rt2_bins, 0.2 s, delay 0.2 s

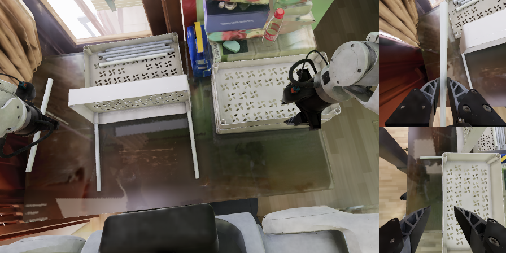R 287 -307 229, 1 26 -97, 100 -2 0, 47. L 331 359 230, 17 19 -97, -24 -94 -23, 11. Camera 96 -49 892, 27 1 -96, -11 -99 -4

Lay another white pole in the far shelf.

0 128 128 128 128 128 128 100 180 109 117 142 129 82 255
